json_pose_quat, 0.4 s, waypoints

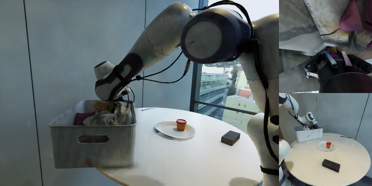R 649 36 52, 6 -45 -89, 99 14 -1, 48. Camera 35 477 339, 74 -65 -16, -66 -75 3
{"arm": {"position": [0.649, 0.036, 0.052], "rotation": [0.174, 0.638, 0.734, -0.156], "gripper": 0.048}}

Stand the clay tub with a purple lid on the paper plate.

{"arm": {"position": [0.651, 0.026, 0.054], "rotation": [0.181, 0.636, 0.734, -0.153], "gripper": 0.008}}
